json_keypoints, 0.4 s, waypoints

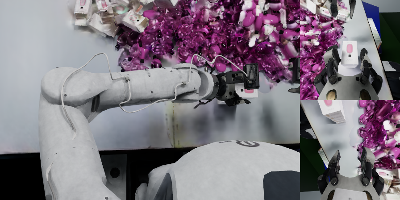R 315 -362 164, 6 33 -94, 98 -18 0, 65. L 287 -209 144, 0 -94 -34, -100 1 0, 63. Camera 147 212 852, 15 -15 -98, -3 -99 14
{"right": {"points": [308.1, -401.4, 277.1, 273.4, -354.1, 164.0, 357.5, -369.4, 164.1]}, "left": {"points": [287.3, -95.7, 184.4, 245.0, -208.3, 143.6, 328.5, -208.8, 143.7]}}

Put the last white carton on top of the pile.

{"right": {"points": [308.1, -401.4, 276.9, 273.4, -354.1, 163.9, 357.0, -369.2, 163.9]}, "left": {"points": [287.1, -93.8, 212.0, 243.8, -206.4, 170.9, 329.5, -206.8, 171.0]}}
